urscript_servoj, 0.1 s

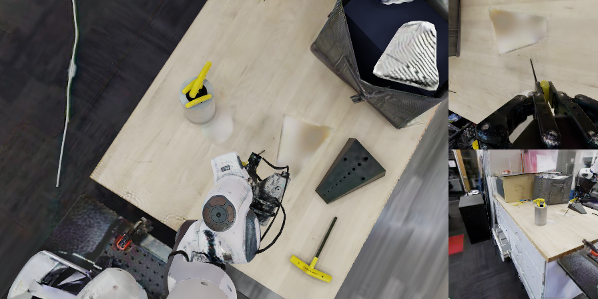R joints 79 -18 -109 -150 -71 179 -57, 487 -119 197, 47 1 -88, -88 -4 -47, 13. Camera 280 -167 1435, 17 11 -98, 52 -86 -1
servoj([1.3756, -0.3220, -1.8948, -2.6226, -1.2466, 3.1213, -0.9974])
rq_move(217)

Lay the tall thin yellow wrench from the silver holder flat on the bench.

servoj([1.5440, -0.2565, -2.1529, -2.6660, -1.4138, 3.2778, -0.9483])
rq_move(253)
